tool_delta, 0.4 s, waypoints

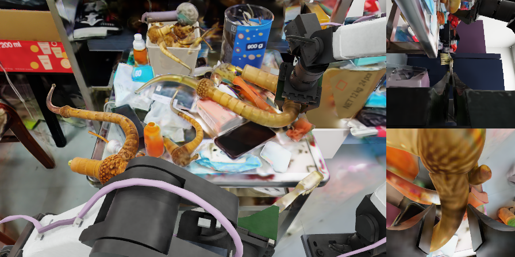R 270 491 532, 15 86 48, 97 -2 -26, 51. L 161 500 237, 35 1 94, 0 -100 1, 4. Camera 550, 1 74 67, 100 -2 0

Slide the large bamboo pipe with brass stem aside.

R506498501499504501501 L500500501499501500496
